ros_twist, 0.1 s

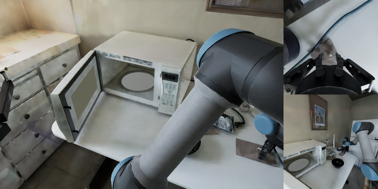R 527 -349 30, 0 0 -100, -87 50 0, 47. Camera -129 -6 728, 75 28 -60, 35 -94 1

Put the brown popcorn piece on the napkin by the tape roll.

twist: {linear: {x: 0.001, y: 0.000, z: 0.092}, angular: {x: 0.00, y: 0.00, z: 0.00}}
gripper: {position: 0.047}
